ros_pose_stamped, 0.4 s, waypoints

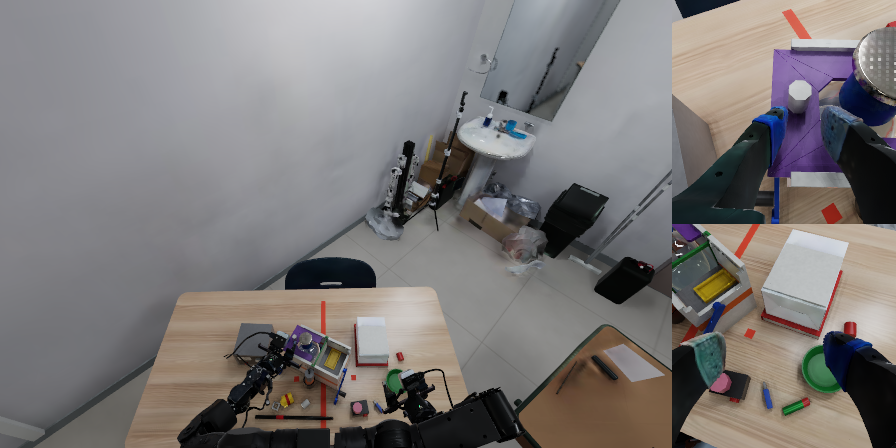R 204 -224 246, 79 30 -53, 35 -94 0, 61. L 369 112 150, 77 -41 -49, -46 -89 1, 24. Camera -86 -20 1222, 70 -3 -71, -3 -100 2
right_pose: {position: {x: 0.2044, y: -0.2236, z: 0.2461}, orientation: {x: -0.860, y: -0.156, z: -0.478, w: 0.089}}
right_gripper: {position: 0.0613}
left_pose: {position: {x: 0.3692, y: 0.1125, z: 0.1501}, orientation: {x: 0.840, y: -0.204, z: 0.487, w: 0.125}}
left_gripper: {position: 0.0242}

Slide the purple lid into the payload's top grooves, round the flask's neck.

right_pose: {position: {x: 0.2044, y: -0.2238, z: 0.2461}, orientation: {x: -0.860, y: -0.156, z: -0.479, w: 0.089}}
right_gripper: {position: 0.0624}
left_pose: {position: {x: 0.3711, y: 0.1147, z: 0.1512}, orientation: {x: 0.841, y: -0.201, z: 0.488, w: 0.121}}
left_gripper: {position: 0.0212}
